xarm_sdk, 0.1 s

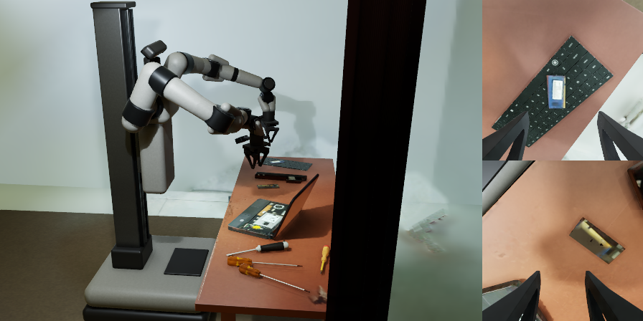R 356 146 109, 0 -1 -100, 66 75 0, 40. L 389 463 124, 0 -1 -100, -41 91 -1, 61. Camera 477 -1756 823, -9 94 -34, 100 10 0
right.set_servo_cartesian([355.6, 145.9, 108.8, -179.8, 0.3, 139.0])
right.set_gripper_position(373)
left.set_servo_cartesian([389.0, 463.2, 124.1, -179.6, 0.0, -156.0])
left.set_gripper_position(573)

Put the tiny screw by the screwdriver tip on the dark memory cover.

finish()
